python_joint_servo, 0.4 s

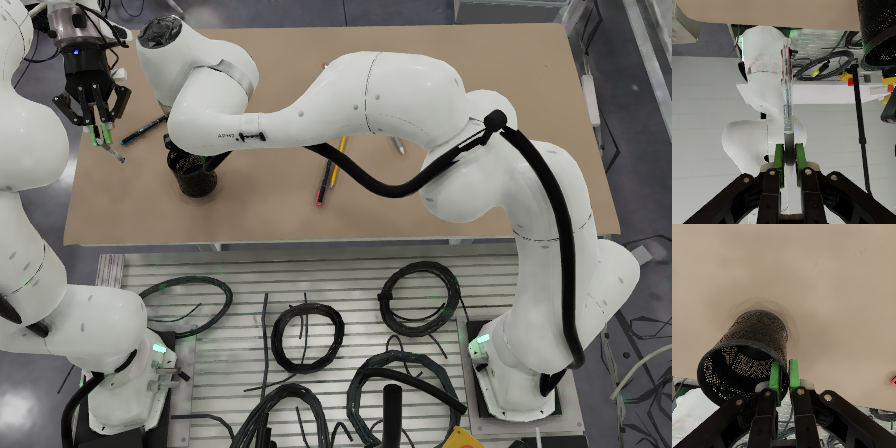R joints 41 38 28 -73 -18 107 55, 359 225 115, 0 0 -100, 26 -96 0, 6. L joints -5 8 8 -105 -8 54 -6, 327 388 231, -85 -14 -50, 16 -99 1, 10. Camera -227 -4 1049, 41 -3 -91, -3 -100 1
right.servo_j([0.718, 0.662, 0.487, -1.267, -0.309, 1.863, 0.958])
right.gripper.move(0.006)
left.servo_j([-0.094, 0.133, 0.138, -1.837, -0.133, 0.935, -0.109])
left.gripper.move(0.010)

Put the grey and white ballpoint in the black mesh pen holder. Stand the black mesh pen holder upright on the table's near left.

right.servo_j([0.748, 0.708, 0.475, -1.198, -0.323, 1.844, 0.964])
right.gripper.move(0.000)
left.servo_j([-0.078, 0.168, 0.152, -1.798, -0.124, 0.880, -0.106])
left.gripper.move(0.000)
